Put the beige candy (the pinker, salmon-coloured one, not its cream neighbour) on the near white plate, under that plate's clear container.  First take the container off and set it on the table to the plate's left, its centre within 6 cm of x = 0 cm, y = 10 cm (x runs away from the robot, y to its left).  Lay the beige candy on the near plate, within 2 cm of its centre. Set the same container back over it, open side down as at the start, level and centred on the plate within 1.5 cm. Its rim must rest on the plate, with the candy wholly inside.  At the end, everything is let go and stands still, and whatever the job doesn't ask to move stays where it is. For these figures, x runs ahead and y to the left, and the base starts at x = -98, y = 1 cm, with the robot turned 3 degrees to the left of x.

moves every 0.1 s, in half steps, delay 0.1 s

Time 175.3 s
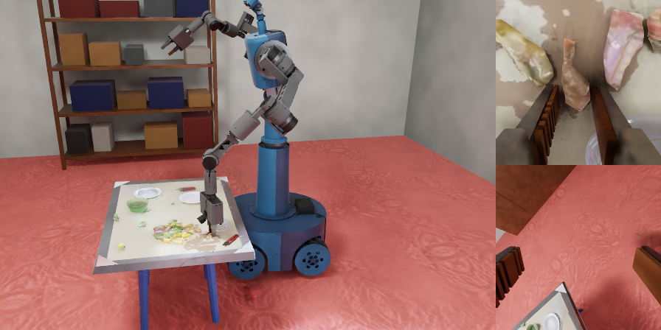C520 R385568885422563493535551579068 L466719639500600500455500589014 E500543

L500500500500500500493
L500500500500500500495
hold
hold
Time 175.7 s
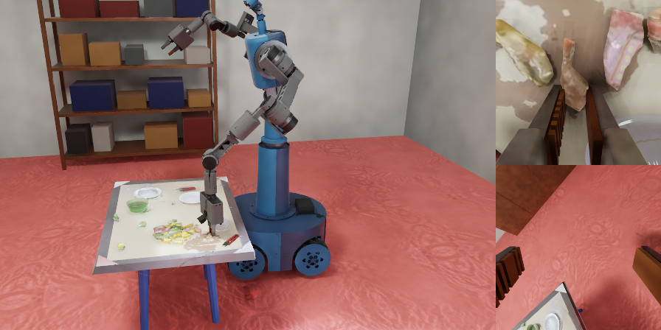C520 R385568885422563493535551579068 L466719639500600500455500589011 E500543

hold
L500478500
L500456500
L500458498
L500466496
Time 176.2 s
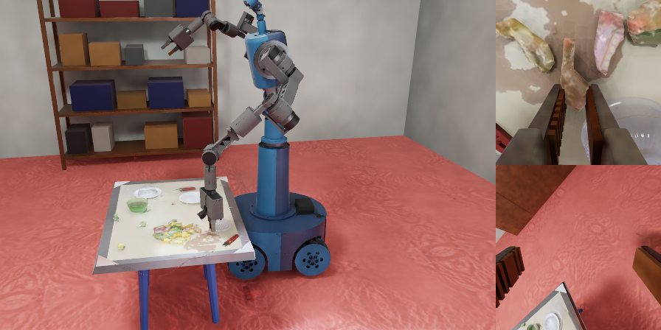C520 R385568885423563493535551579068 L466712640501600500455500589011 E500543

L500482498
L500496498
hold
hold
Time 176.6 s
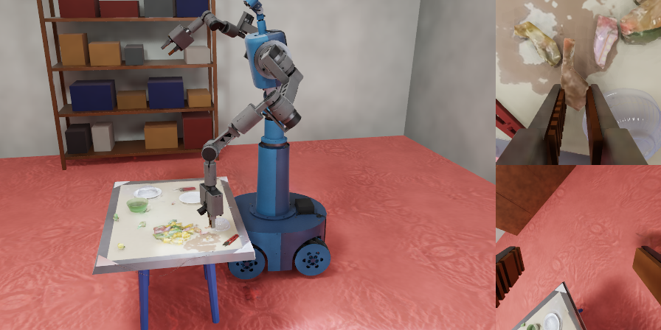C520 R385568885423563493535551579068 L466710640500600500455500589011 E500543

L494492521
L488482541
L476488570
L470496595
L466500609500504500500
